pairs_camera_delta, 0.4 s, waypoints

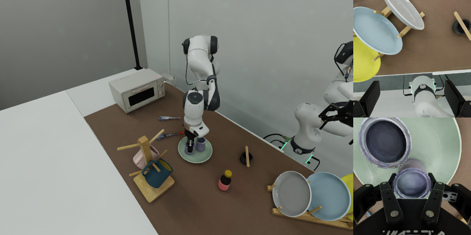R 77 170 922, 0 75 66, -11 66 -75, 59. L 579 67 585, 0 75 67, -59 -54 60, 87. Camera 787, 0 -75 -66

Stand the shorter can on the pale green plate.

R: position x=+0 y=-1 z=+0 grip=-34 | L: position x=+0 y=+0 z=+0
